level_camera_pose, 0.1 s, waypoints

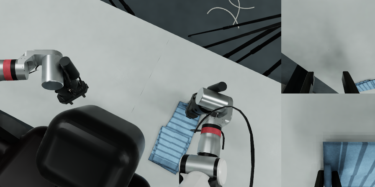R 230 1108 181, 0 100 0, -40 0 -92, 11. L -267 983 196, 1 100 0, 84 -1 54, 44. Camera 1131, 0 98 21, 100 0 0
R557777295500600500460500408011 L433746299501600500584499554044

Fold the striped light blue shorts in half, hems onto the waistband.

R555760290500600500458500409000
